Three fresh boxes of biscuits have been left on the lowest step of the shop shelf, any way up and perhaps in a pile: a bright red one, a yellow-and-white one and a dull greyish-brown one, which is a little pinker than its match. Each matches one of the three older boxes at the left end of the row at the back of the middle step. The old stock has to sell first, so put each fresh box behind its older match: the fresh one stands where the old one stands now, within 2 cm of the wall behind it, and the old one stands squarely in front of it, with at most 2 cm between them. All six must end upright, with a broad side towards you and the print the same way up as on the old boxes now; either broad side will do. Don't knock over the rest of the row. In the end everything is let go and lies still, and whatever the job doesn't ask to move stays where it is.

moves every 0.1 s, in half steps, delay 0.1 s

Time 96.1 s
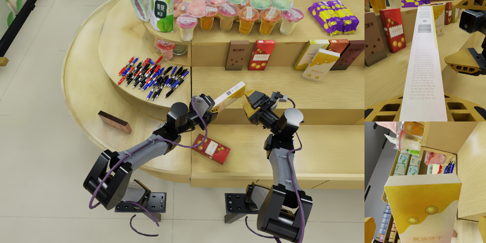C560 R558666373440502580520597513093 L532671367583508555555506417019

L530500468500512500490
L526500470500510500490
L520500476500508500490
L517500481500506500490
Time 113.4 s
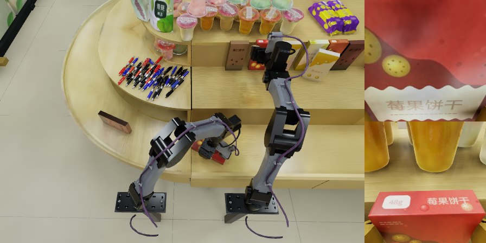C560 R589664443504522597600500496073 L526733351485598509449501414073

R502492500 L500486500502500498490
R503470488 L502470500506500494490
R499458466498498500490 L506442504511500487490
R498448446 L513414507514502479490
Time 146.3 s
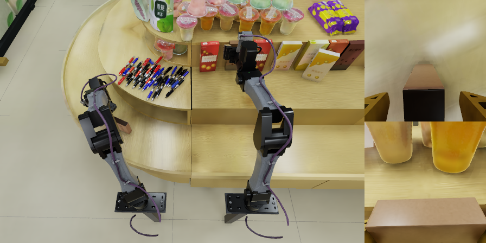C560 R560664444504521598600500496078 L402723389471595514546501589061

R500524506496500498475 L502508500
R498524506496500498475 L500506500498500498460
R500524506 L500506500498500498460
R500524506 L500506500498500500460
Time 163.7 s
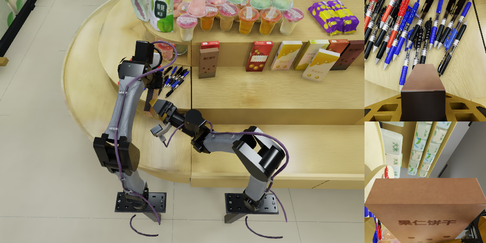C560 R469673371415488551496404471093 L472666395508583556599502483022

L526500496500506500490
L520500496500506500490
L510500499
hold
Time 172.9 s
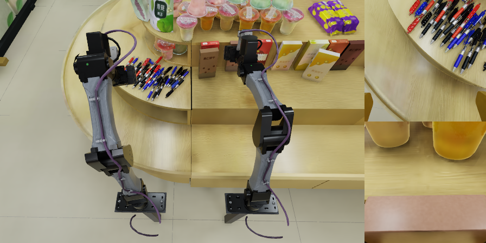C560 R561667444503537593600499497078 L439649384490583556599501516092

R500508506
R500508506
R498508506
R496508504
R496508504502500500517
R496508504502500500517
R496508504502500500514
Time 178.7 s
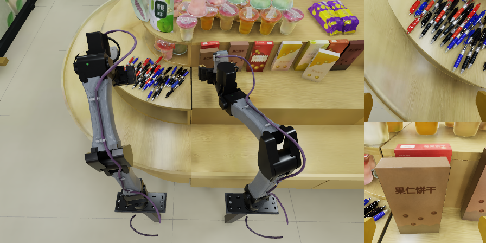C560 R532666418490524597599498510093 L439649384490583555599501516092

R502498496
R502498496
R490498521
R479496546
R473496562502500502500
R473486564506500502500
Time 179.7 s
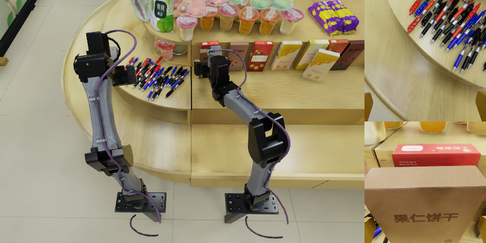C560 R528670430491525596600498510093 L439649384490583555599501516092

R493480519
R495478512
R497480508504500502460
R497480508504500502460
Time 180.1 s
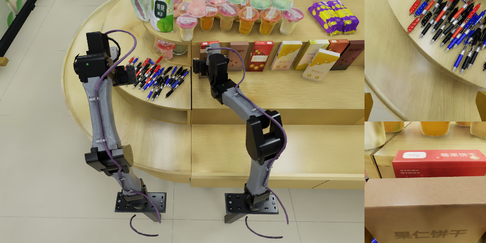C560 R527670432491524597600499510086 L439649384490583555599501516092

R497482508504500502474
R498480506504500502474
R498480506504500502474
R499480508
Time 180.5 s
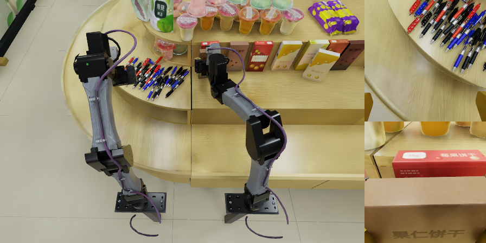C560 R527670432491524597600499510078 L439649384490583555599501516092

R499480508
R496480506
R496480506
R498456496
R499430482504502502490
R504418470506504502490
R513410455506506502490
R553412454510508501490
R591418459512510503490
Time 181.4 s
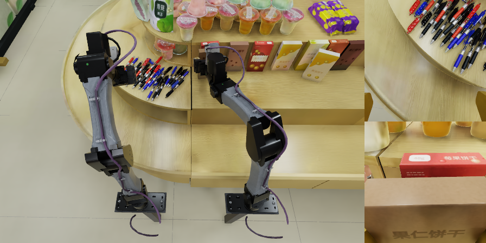C560 R526667430492525596600498509078 L439649384490583555599501516092

R634440468512514503490
R663460482510516501490
R648468495510512501490
R618462501514504501490
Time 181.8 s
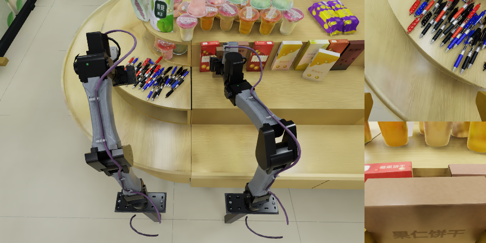C560 R547664427502524597600499498078 L439649384490583555599501516092

R563454513516496499490
R528454524516492499490
R500454520516490497490
R493458517514490497490
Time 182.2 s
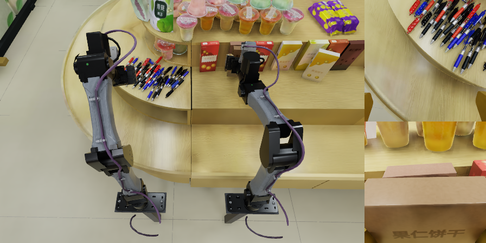C560 R561664429507523597600501493078 L439649384490583555599501516092

R495460510512492495490
R497458508512494495490
R497458508512494495490
R497458508512494495490
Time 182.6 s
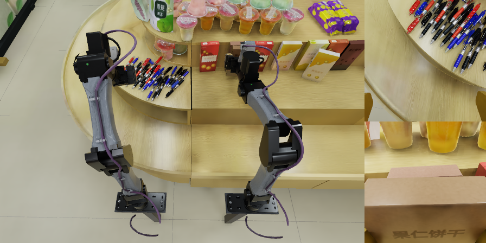C560 R560664430505523597600501494078 L439649384490583555599501516092

R497458508512494495490
R497458508512494495490
R497458508512494495490
R496462506510494497490
R500476504508496497490
R502492502
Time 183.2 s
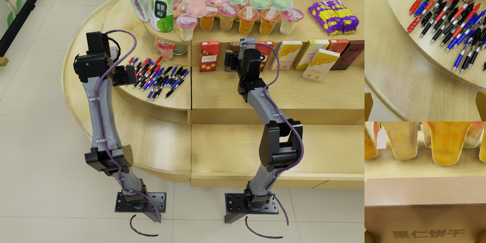C560 R559659431503518598600500497078 L439649384490583555599501516092

R504502500
R504504500
R504504500
R506506500
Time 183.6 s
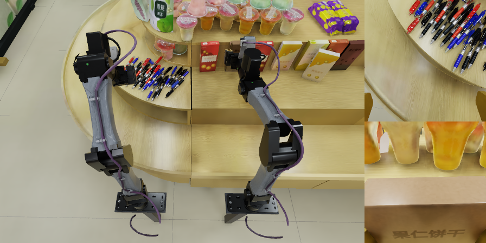C560 R559658431502517599600500498078 L439649384490583555599501516092

R506506500
R504506500
R506506500
R506506500
R504506500
R506506500
R506506500
R506506500
R506506500
R507510515496502500490
R508516529494504500490
R503530540492502501490
R501544536488502499490
R502556522486502499490
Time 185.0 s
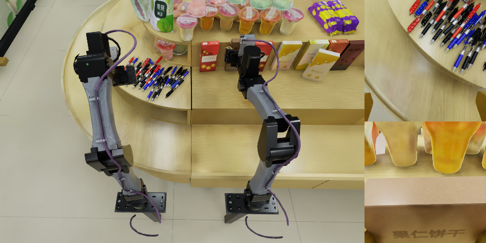C560 R559660436503517599600500497078 L439649384490583555599501516092

R503560512484502499490
R502554504484502499490
R502554500484502499490
R502548498486502499490
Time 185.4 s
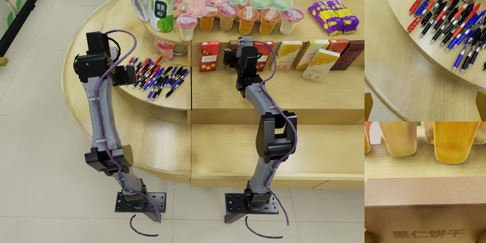C560 R559665438503520598600499497078 L439649384490583555599501516092

R504544496486502499490
R502540496488502499490
R498540494488502499490
R498540494488502499517
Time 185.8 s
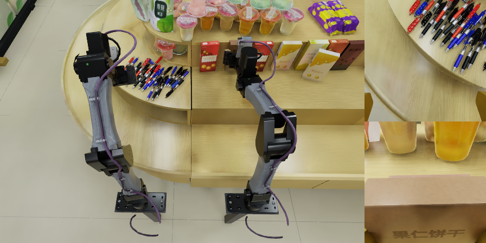C560 R559666439503521598600499497078 L439649384490583555599501516092

R498540496488502499517
R500540496488502499514
R500540496488502499500
R500540496488502499500
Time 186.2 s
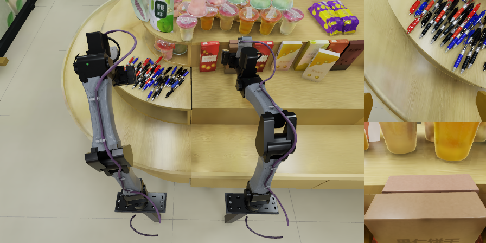C560 R559666439503521598600499497093 L439649384490583555599501516092

R500540496488502499500
R502538496488502499500
R504536494488502499500
R504498494488502499500
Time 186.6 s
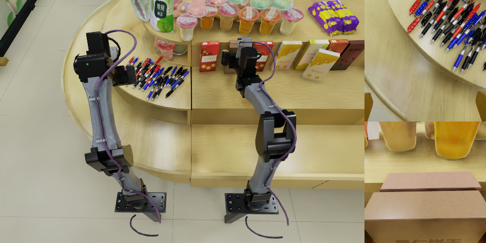C560 R559667439503522598600499497093 L439649384490583555599501516092

R504462494490502501500
R504416496492502501500
R502372496
R503390484
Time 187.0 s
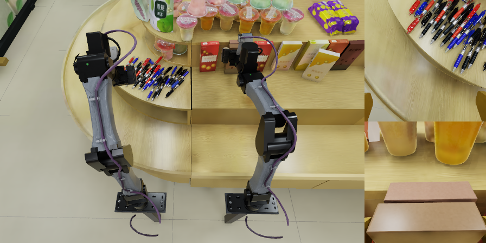C560 R559660439503524597600499497093 L439649384490583555599501516092

R504434472492502499500
R505492435484500499500
R507500403484500499500
R495490388492498501500
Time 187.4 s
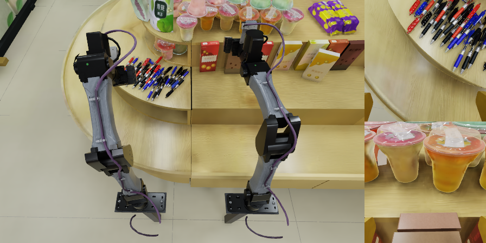C560 R559651437503525597600499497093 L439649384490583555599501516092

R480470391502496500500
R446482424508492501500
R418510450508490501500
R396536476508490501500
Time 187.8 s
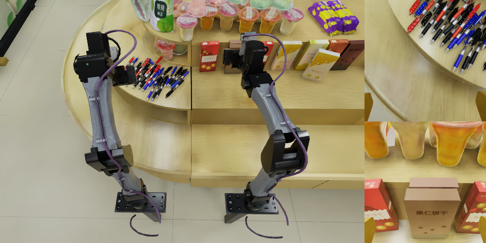C560 R555653423500529596600498501093 L439649384490583555599501516092

R388546484508490501500
R406532503512494503500
R424528524512498505500
R459526543508502505500
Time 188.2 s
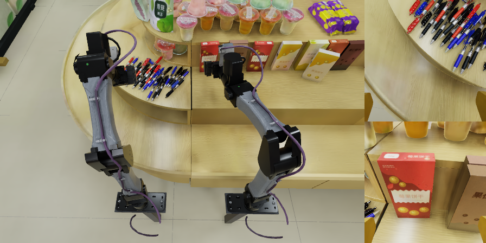C560 R536663421491530595599496511093 L439649384490583555599501516092

R484518549506504506500
R497492534509504507500
R502460522513504509500
R501444510515504509500
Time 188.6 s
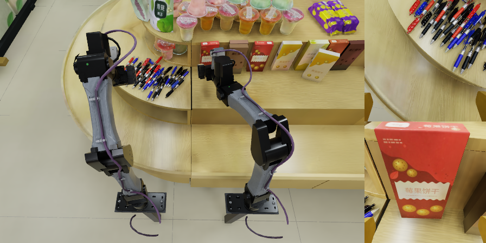C560 R532673427491533594599495512093 L439649384490583555599501516092

R500446506515504509500
R500456504513504509500
R502462504511504507500
R502464504509504507500
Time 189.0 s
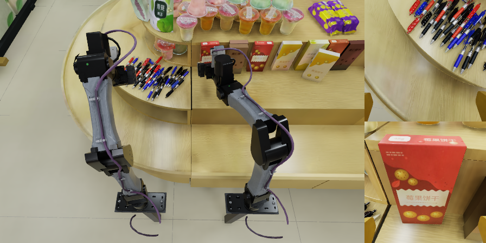C560 R532671428490530595599495512093 L439649384490583555599501516092

R504464504509504507500
R504464504509504507500
R502464502509504507500
R502464502509504507500
R502464502509504507500
R504464504509504507500
R502464502509504507500
R502464502509504507500
R502466502509504507500
R504466504509504507500
R504464504509504507500
R504466504509504507500
R502464502509504507500
R502464502509504507500
R502466502509504507500
R502464502509504507500
R502464504509504507500
R504464504509504507500
R500468526508504505500
R492474549508502503500
R485472563510502503500
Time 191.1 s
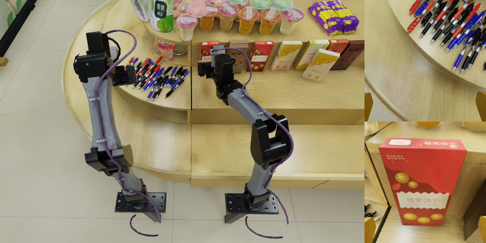C560 R531670429490529595599495511093 L439649384490583555599501516092

R485474563510502503500
R490476553510502503500
R492472547510502503500
R497474534508502503500
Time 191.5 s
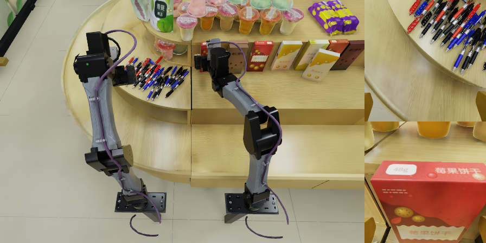C560 R528670439490527596599496511093 L439649384490583555599501516092

R498476530508502503500
R503480518506502504500
R505480512
R504480506504502502460
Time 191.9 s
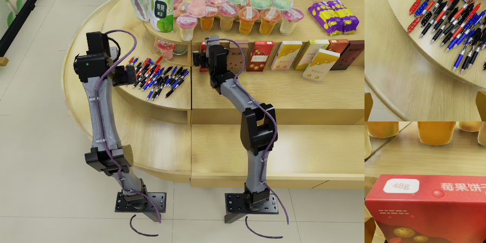C560 R527669443490525596599496511093 L439649384490583555599501516092

R504478506504502502460
R504478506504502502477
R504478506504502502480
R504478504504502502480
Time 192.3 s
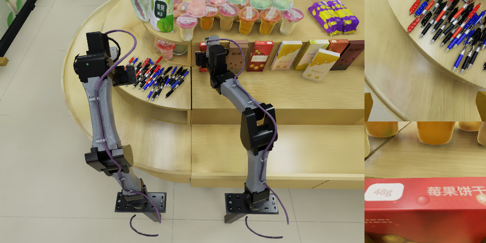C560 R527670443490525596599496511073 L439649384490583555599501516092

R504478504504502502480
R504480502
R504482502
R504482502
R504482502
R503460492
R505440482
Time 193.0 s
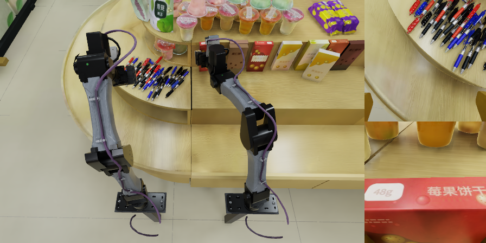C560 R527669443490524596599497511073 L439649384490583555599501516092

R505434458504504502490
R505432433504504502490
R517430412506506502490
R522428400508506503490
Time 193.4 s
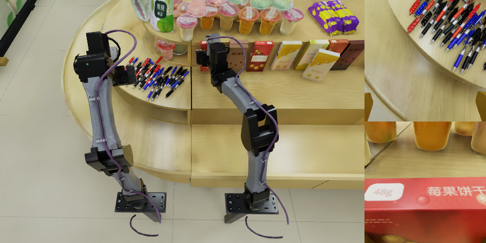C560 R528666441492526596599496509073 L439649384490583555599501516092

R548436416510506505490
R574452438508506505490
R611466461508508505490
R639470475510508505490
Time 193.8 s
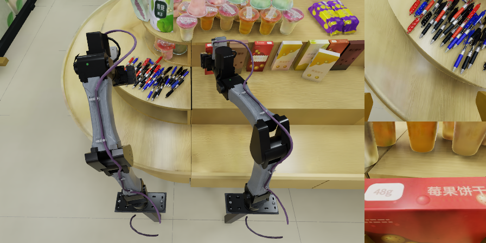C560 R535661430495526597600496507073 L439649384490583555599501516092

R651466480512508505490
R641458479516502505490
R625450476518498505490
R619450477520494502490
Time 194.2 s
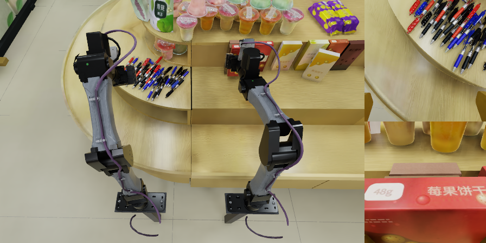C560 R563664430505527596600497495073 L439649384490583555599501516092

R599452480518492501490
R581454486518490501490
R544460501516488499490
R521466514516488499490
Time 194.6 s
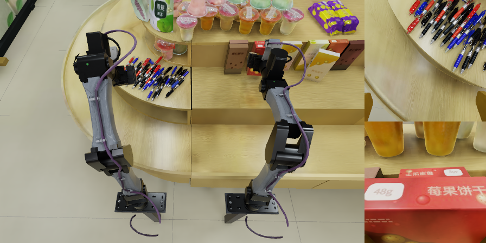C560 R585663429509525596600500491073 L439649384490583555599501516092

R495468516514488497490
R487470515514488497490
R484472505512490497490
R486468503512492497490
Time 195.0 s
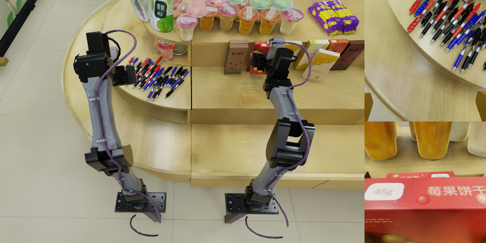C560 R588662431507524597600500493073 L439649384490583555599501516092

R486468503512492497490
R486468503512494499490
R488468503512494499490
R488468503512494499490
R490468503512494499490
R488468503512494499490
R488468503512494499490
R488468503512494499490
R488468503512494499490
R488468503512494499490
R490472503510494499490
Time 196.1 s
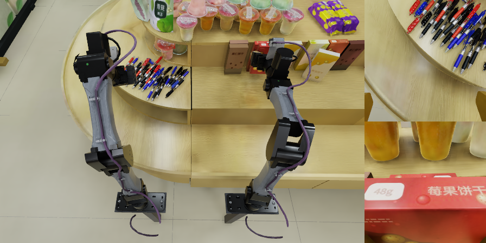C560 R587662431505523597600500494073 L439649384490583555599501516092

R494478500508496497490
R496484498
R498492498
R498494498
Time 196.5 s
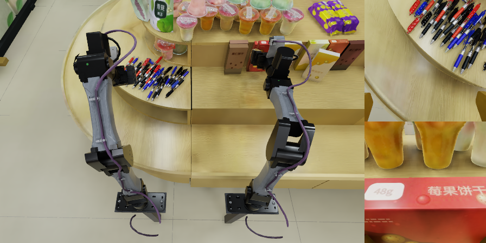C560 R586659431504519598600500496073 L439649384490583555599501516092

R498494498
R498494498
R500494498
R500494498
R500494498
R498494498
R501500512500500500490
R502506528496500500490
R505524538494500500490
R505550538488500501490
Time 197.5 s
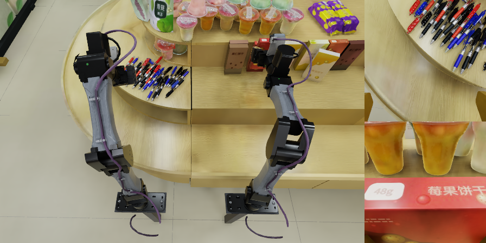C560 R587657434504517598600499496073 L439649384490583555599501516092

R504572522482500503490
R503578512480500504490
R500566502482500503490
R500562498482500503490
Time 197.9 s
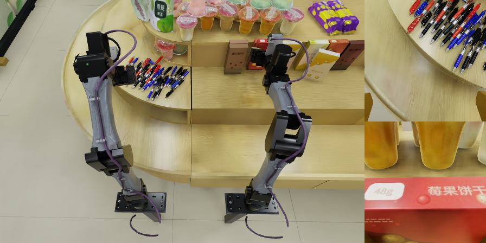C560 R587663438503521598600500496073 L439649384490583555599501516092

R500558498484500501490
R500556496484500501490
R500554496484500501490
R500550494486500501490
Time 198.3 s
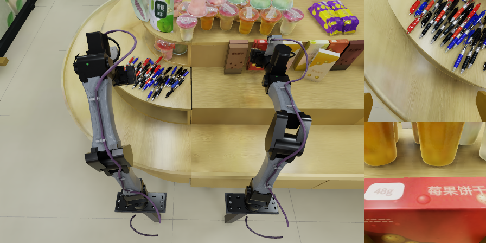C560 R587664439503522598600500497073 L439649384490583555599501516092

R500550494486500503522
R500550494486500503522
R500550494486500503517
R500550494486500501500
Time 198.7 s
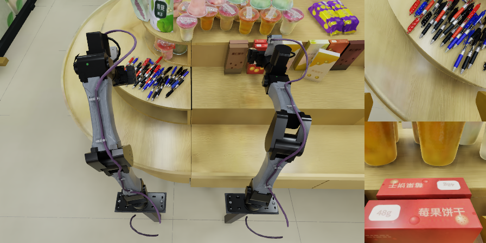C560 R587664439503522598600500497093 L439649384490583555599501516092

R498550494486500501500
R498550496486500501500
R500550496486500501500
R500550494486500501500
R500516494486500501500
R500484496486500501500
R500440496486500501500
R500402496488500501500
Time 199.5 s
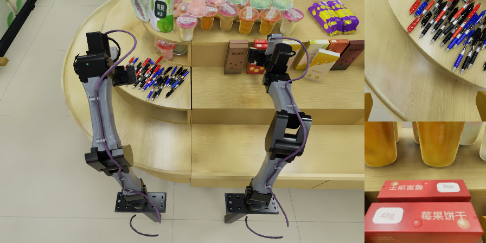C560 R587661439503523597600500497093 L439649384490583555599501516092

R497424482486500501500
R498470472480500504500
R495530436472502504500
R491540402472504504500
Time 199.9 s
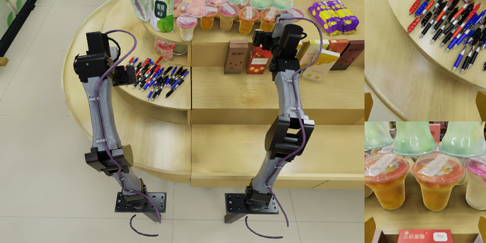C560 R587642438503518598600499497093 L439649384490583555599501516092

R490522366480508504500
R492490346490514501500
R516482368498518500500
R540500397498520500500
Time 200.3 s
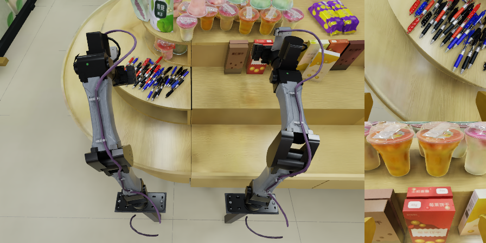C560 R585646422504526597600500496093 L439649384490583555599501516092

R580534440494524502500
R612558465490528503500
R635562480492530503500
R641558487496528502500
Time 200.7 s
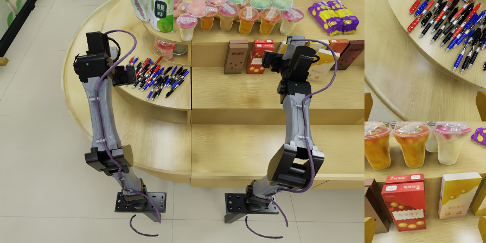C560 R597647412515526595599500484093 L439649384490583555599501516092

R644568495498528502500
R642580499496526502500
R640582499494522502500
R638574499496522502500
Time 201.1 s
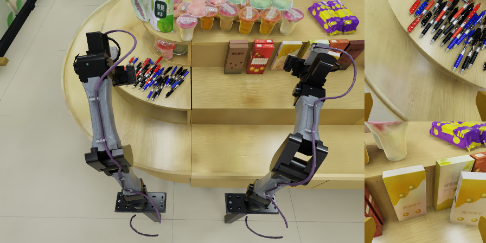C560 R625656410533526591594500466093 L439649384490583555599501516092

R622560501498518500500
R605544506500514500500
R568522521504508498500
R542508531506504496500
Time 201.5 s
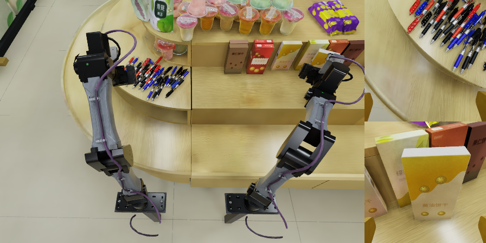C560 R643667410541530586590501457093 L439649384490583555599501516092

R518500525506502496500
R509498513
R502496506
R500498504
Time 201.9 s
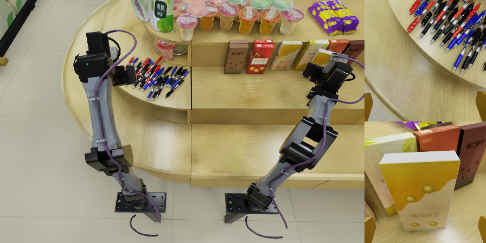C560 R647668413543527586590501455093 L439649384490583555599501516092

hold
hold
hold
R500504502
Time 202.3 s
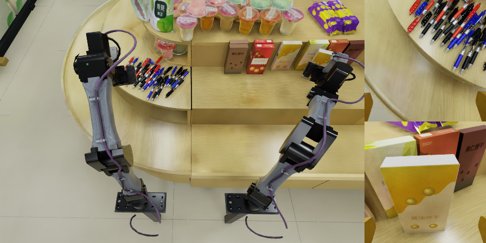C560 R647667413543526587590501455093 L439649384490583555599501516092

hold
hold
R498504502
hold
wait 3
